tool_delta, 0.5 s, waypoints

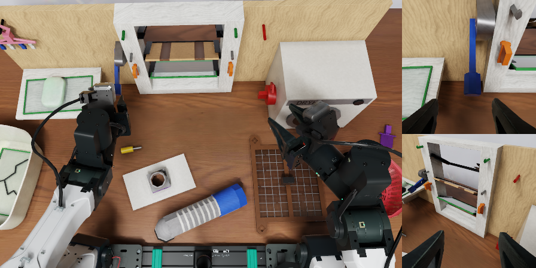R 161 612 251, -54 20 82, 83 0 55, 48. L -212 731 341, -5 42 90, 100 1 5, 49. Camera 914, 0 94 33, 100 0 0

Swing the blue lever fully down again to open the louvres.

R500500500500500500499 L496507508497498500501
